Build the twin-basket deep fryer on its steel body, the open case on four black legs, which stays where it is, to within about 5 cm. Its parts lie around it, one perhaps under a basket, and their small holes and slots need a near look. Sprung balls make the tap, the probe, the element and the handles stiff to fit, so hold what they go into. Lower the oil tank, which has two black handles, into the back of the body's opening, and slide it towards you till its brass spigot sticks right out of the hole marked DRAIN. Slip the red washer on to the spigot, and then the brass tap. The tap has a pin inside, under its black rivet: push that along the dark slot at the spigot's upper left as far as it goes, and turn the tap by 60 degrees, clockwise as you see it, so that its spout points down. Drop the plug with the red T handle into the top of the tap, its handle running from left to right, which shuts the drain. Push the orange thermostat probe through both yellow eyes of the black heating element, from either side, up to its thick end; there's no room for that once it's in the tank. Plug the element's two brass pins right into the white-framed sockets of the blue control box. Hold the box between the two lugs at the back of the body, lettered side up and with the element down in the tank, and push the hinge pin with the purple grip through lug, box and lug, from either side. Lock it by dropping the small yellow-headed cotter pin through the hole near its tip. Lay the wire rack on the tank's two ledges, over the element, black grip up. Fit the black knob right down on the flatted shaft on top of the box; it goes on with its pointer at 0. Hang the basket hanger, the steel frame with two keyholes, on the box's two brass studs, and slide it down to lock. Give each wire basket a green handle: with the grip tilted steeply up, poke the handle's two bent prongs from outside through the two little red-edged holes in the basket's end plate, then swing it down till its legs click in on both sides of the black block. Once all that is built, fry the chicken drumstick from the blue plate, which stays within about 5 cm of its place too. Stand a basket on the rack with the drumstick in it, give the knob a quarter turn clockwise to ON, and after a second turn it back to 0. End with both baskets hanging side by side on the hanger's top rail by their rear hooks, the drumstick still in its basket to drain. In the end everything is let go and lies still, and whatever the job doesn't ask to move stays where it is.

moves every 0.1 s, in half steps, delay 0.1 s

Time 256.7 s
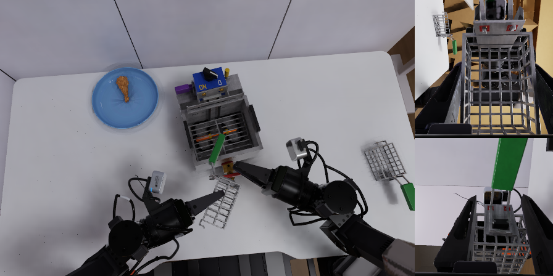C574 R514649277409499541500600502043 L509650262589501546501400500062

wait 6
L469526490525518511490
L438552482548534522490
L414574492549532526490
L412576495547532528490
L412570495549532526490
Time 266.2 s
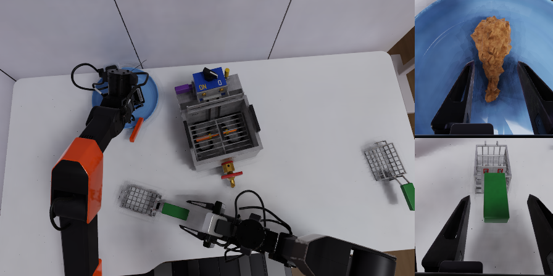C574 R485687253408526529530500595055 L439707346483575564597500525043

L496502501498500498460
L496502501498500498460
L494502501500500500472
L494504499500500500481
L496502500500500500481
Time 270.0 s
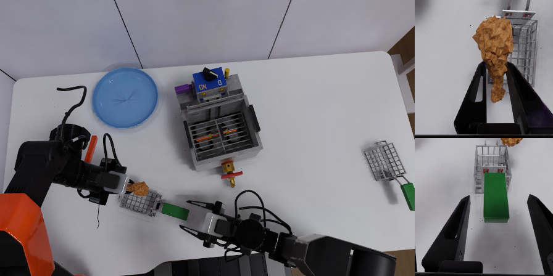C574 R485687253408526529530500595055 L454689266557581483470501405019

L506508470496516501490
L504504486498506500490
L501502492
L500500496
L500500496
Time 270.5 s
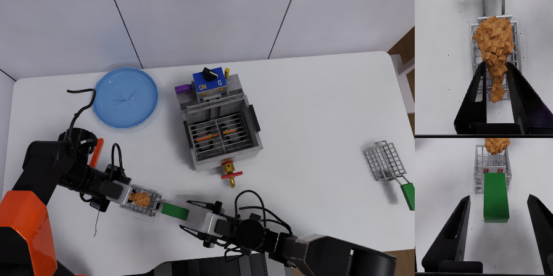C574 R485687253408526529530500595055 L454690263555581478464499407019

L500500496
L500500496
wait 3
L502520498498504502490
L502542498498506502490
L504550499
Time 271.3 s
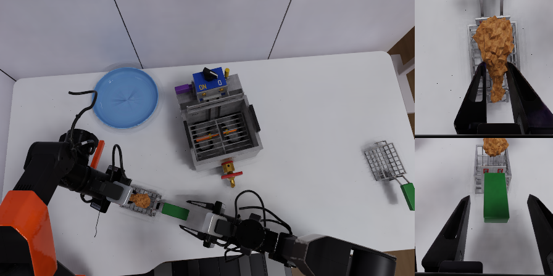C574 R485687253408526529530500595055 L455693263555581477463499407019

L504548497
L504540497
L502538496
L500540498
L500540498
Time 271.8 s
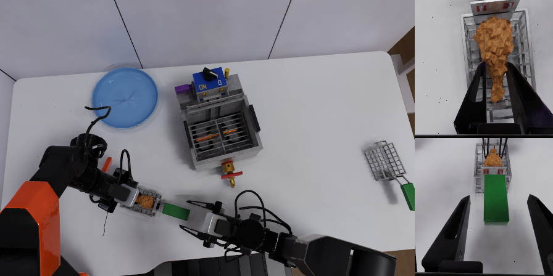C574 R485687253408526529530500595055 L455702263554581477462499408019

L500526498
L500510498
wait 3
L500504500
L500506500
L500504500500500500514
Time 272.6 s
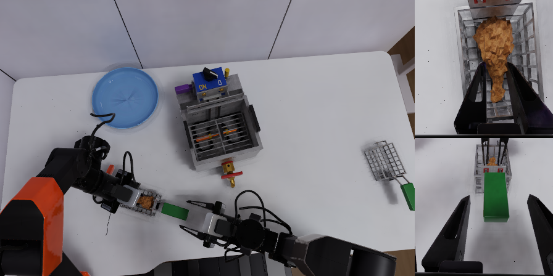C574 R485687253408526529530500595055 L455706262554581476462498408019

L500504500498500500508
L500502500498500500505
hold
hold
hold
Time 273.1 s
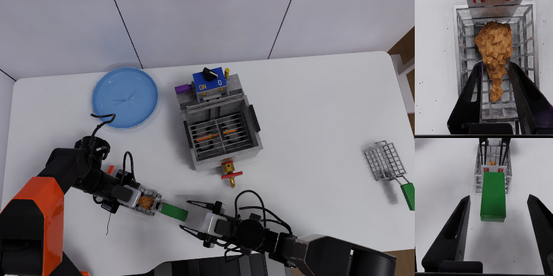C574 R485687253408526529530500595055 L455706262554580476462498408026

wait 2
L498478502
L494456501
L493440507
L493436511506500501500
L495448511508500501500
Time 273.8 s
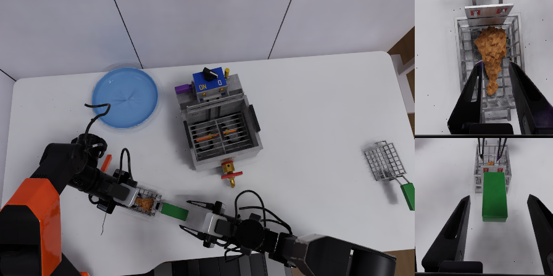C574 R485687253408526529530500595055 L455697261554580473461494408026

L495462507506500501500
L498478504
L497490506
L498496504
L498496502
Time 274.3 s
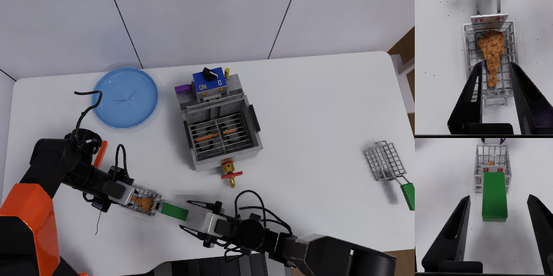C574 R485687253408526529530500595055 L454693262554580474461496408026

L498496502
L498496502
L500496502
hold
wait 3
R481510504500500500488 L493474525505472489512
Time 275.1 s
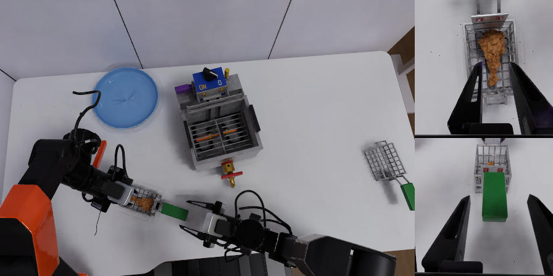C574 R485687253408526529530500595055 L454692262554580474461497408026

R463520508500502502488 L486448549509444477512
R455528509500502500493 L475436559513432473507
R457534509 L473436557513434475500
R465526510 L473438553511434475500
R471520509 L475438553513434475500
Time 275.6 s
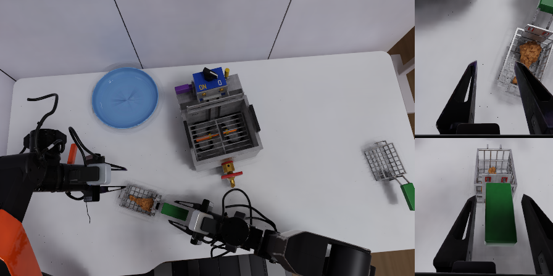C574 R476691255408525530531500595044 L450677277573567517517507402037

R481512506 L475438553515436476500
R487508504 L478438552515436476500
R494506503 L478438550513436475500
R498504502 L480440548515438476500
R500502500498502500460 L485452538512452481500
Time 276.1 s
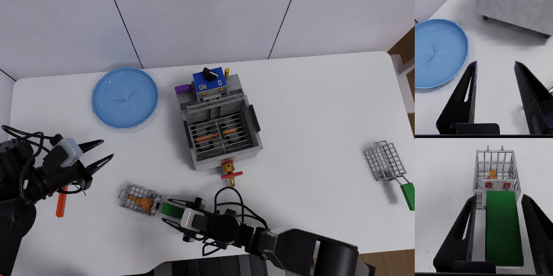C574 R473692256408525530531500595044 L443661293559546566573505431037

R500502502498502500460 L495466526510466487500
R500502500500500500471 L498482516505478491500
R500500500500500500473 L503490508503490494500
R502484500500500500473
R502464500500500500473 L504502500
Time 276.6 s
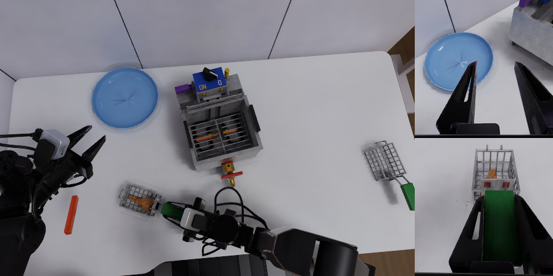C574 R473692256408526530531500595028 L441655297549539578584502446037

R500454500 L502504498
R498440500 L502504498
R498450500501500506490 L502504498
R498464502501500506490
R500480502
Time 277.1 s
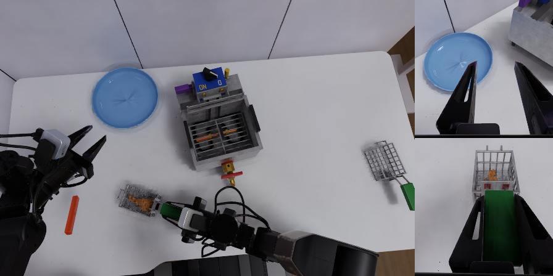C574 R473686256409529530531500595028 L441655297549539578584502446037

R500486502
R498486502
R498486502
R500490502
R500492502
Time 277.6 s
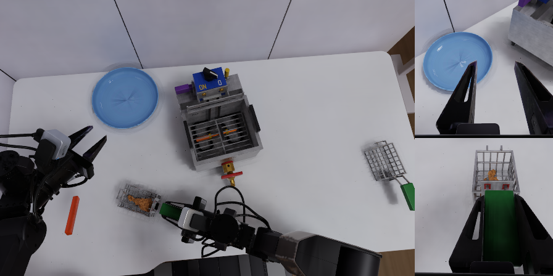C574 R473685256409528530531500595028 L441655297549539578584502446037

R500496500
hold
hold
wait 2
R541462497500512500490
R582426492500524500490
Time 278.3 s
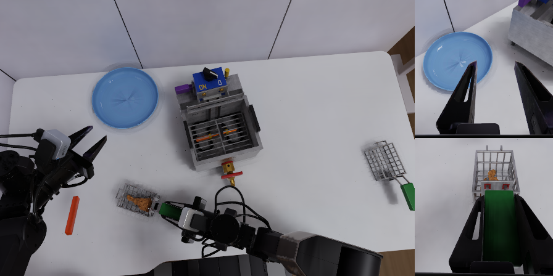C574 R475684257410529533534500594028 L441655297549539578584502446037

R601390484501526504490
R601374480503526508490
R605372481503526508490
R605374481503526508490
R605370483503526508490 L552484522
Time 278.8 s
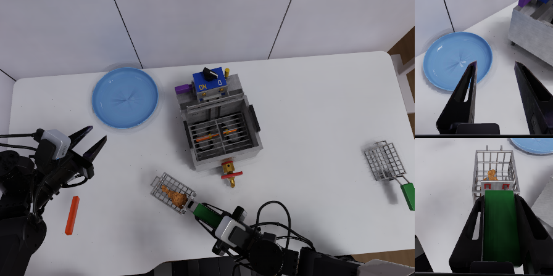C574 R500663255423531555558498582028 L441655297549539578584502446037

R605372485503526508490 L601468547
R576398517503542508490 L640464557502506500500
R547424548503554508490 L644472558
R488488579500556502490 L646494558500506500500
R444538598499556496490 L646508558
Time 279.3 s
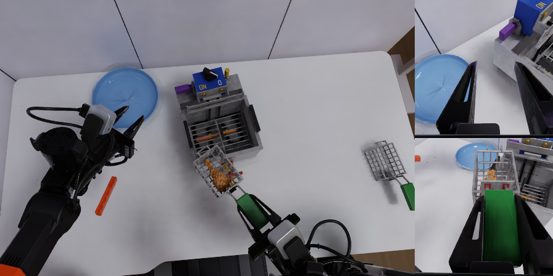C574 R517641262448524582585505553028 L469650310547539579586502448037

R434564595497548490490 L623518549
R438566577497536488490 L598518538
R457550551499524488490 L559510525
R474532533499516492490 L536506517
R488520517499508494490 L515502510
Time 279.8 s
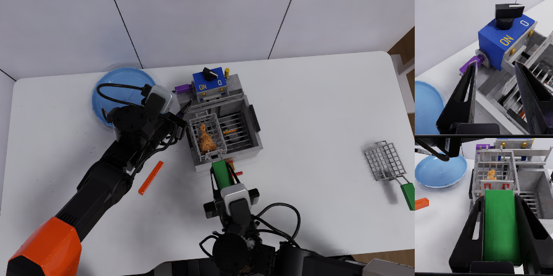C574 R505650278474527593596502526028 L489654318549540578584502446037

R495510507 L505500505
R500506504 L501498504
R502504502 L501498504
R502504502
R502504502
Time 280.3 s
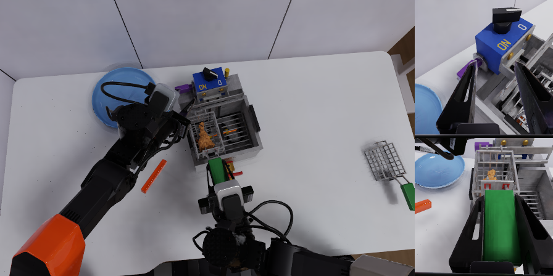C574 R504651279476527593597501525028 L490654318549539578584502446037

hold
hold
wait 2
R500516502500498500490 L504500502
R499532506502496500490 L509500505
R501550506 L511500505
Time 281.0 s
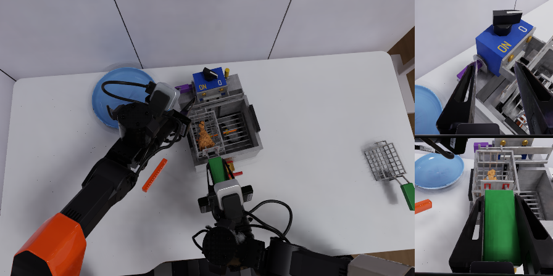C574 R504653280475526593597501526028 L491653319549539578584502447037

R503558504 L511502505
R501558506 L511502507
R499556510 L511502507
R499550512 L513502508
R497546512 L513500506
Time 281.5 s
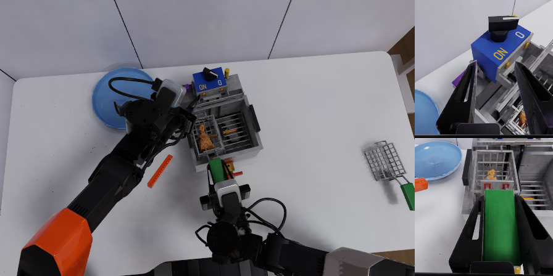C574 R505665282475526593597501526028 L493654321549539578584502447037

R497542508 L513500506
R497538506 L511500505
R500530502 L511502507
R500524500 L511502507
R498512500 L507502505
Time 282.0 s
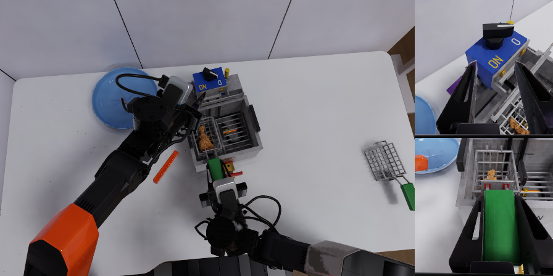C574 R504673283475526593597500526028 L496654322549539578584502446037

R498506500
hold
hold
R500504500 L513498512498502500500
R500506500 L527498523
R500504498498500500514 L533498528
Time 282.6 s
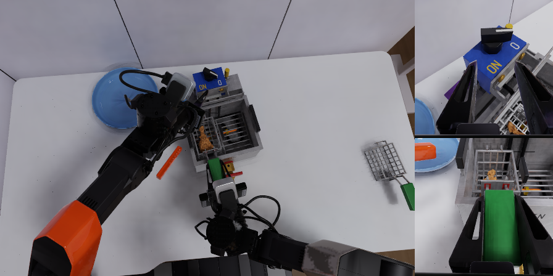C574 R504673283475526593597501526028 L499653325549540578584501446037

R500504498498500500508 L531502526
R500504498500500500505 L522500521
L514498516
L511500511
L509500511
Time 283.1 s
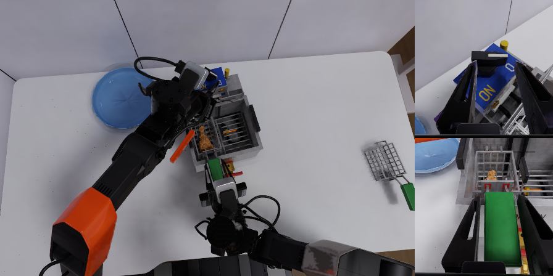C574 R504673283475526593597501526035 L504653329549540577584501446037

L511500509
L513502508
L516502504
L520502502
L524502499
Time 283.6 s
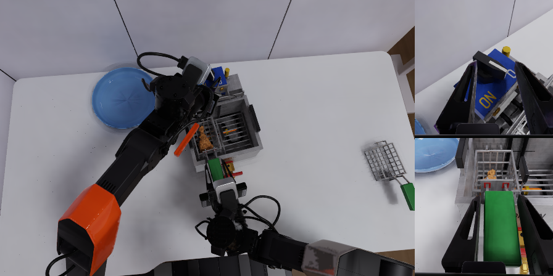C574 R504673283475526593597501526035 L505653331548540578585502447038

L522504499
L515502496
L513502496
L511502495
L511502495
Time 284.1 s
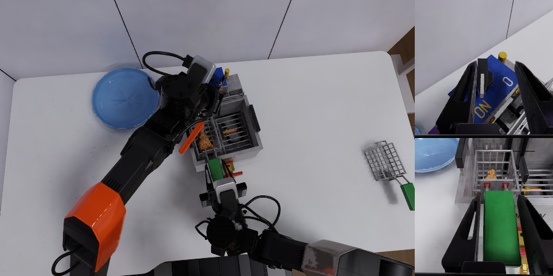C574 R504673283475526593597501526035 L507653332548540578585502447038

L502502498
L494500499
L488502503
L481498506
L475498493
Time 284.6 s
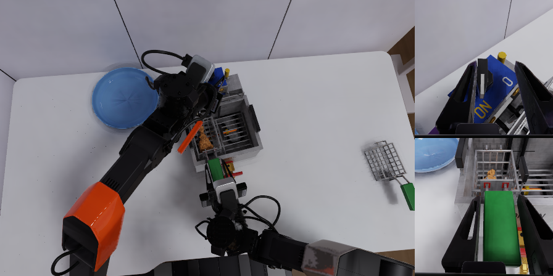C574 R504673283475526593597501526035 L506653332550540577584501445038

L470498480
L471496472
L471496470
L473500473
L475502477
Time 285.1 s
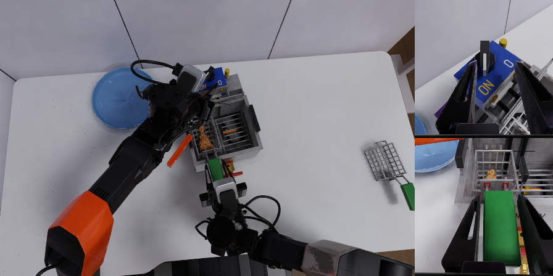C574 R504673283475526593597501526035 L502653326550539577584501445038

L481500488
L488500497
L492498503
L492500503
L492500503
L492500503
L494500501
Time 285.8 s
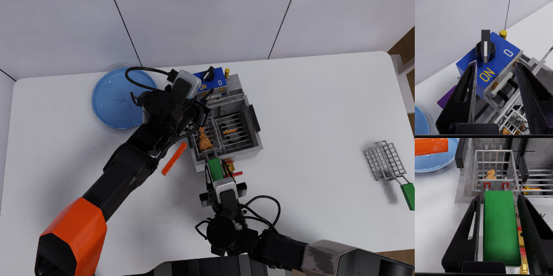C574 R504673283475526593597501526035 L500653324550539577584501446038

L496500501
hold
hold
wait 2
L501502512500502502478
L499504524500502502478
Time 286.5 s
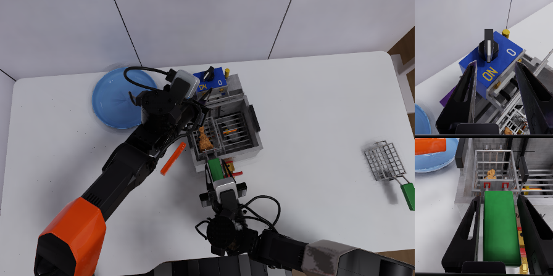C574 R504673283475526593597501526035 L500653324550540577583501445029

L505504523500500500488
L513504512
L518504500
L519502494
L521502493
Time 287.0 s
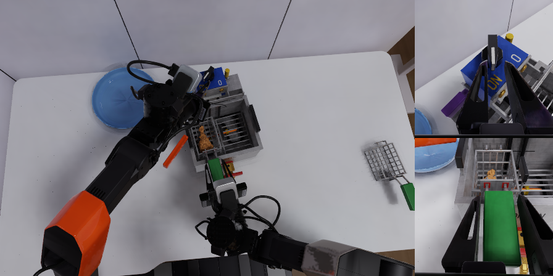C574 R504673283475526593597501526035 L501654327550540577583502445017

L519500492
L523502493
L525502491
L525504493
L525504497
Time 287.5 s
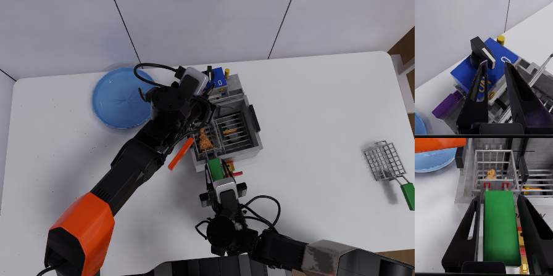C574 R504673283475526593597501526035 L504653326549540577584502445017

L522504505
L519502508
L513502512
L510502515
L498502504
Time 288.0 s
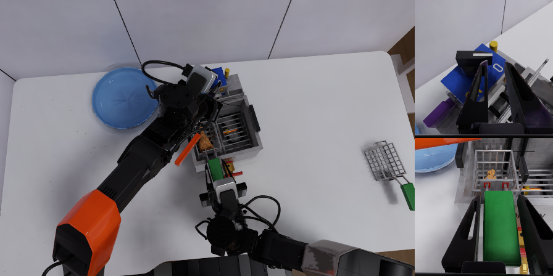C574 R504673283475526593597501526035 L507653327550540577583502445017

L487504492
L470500484
L458500479
L462498481
L469500486
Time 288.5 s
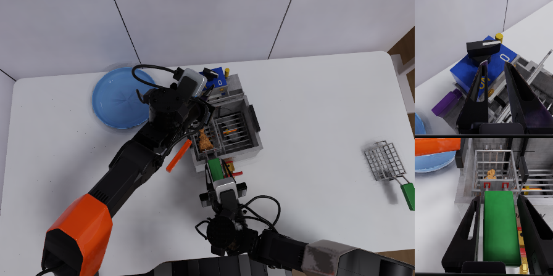C574 R504673283475526593597501526035 L501653324550539577583502445017

L485502492
L494504497
hold
hold
R500500500500500500464 L445494487498494504500
